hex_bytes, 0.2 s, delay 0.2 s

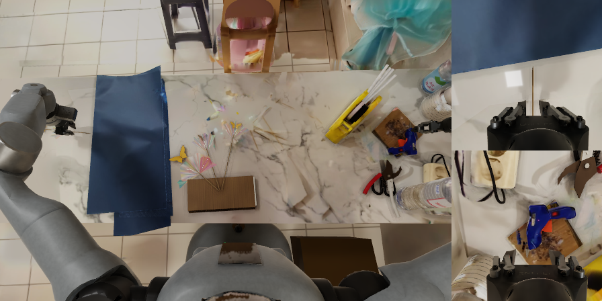R 650 965 318, -1 98 21, -100 -1 -3, 59. L -650 1043 359, -17 98 2, -12 0 -99, 23. Camera 1055, -4 97 25, 100 4 0

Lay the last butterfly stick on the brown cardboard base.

80080080080080080069F80B8068158088037FDE1F
